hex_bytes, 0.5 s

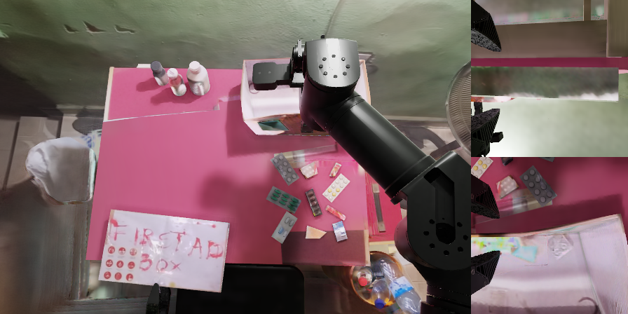R 166 770 273, 7 99 -11, 6 10 99, 44. L -194 856 -120, 7 0 100, 0 -100 0, 75. Camera 873, -1 98 22, 100 1 0

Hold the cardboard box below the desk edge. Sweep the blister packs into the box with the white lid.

8047F78618008008008907FA8138C37FB7F680137F
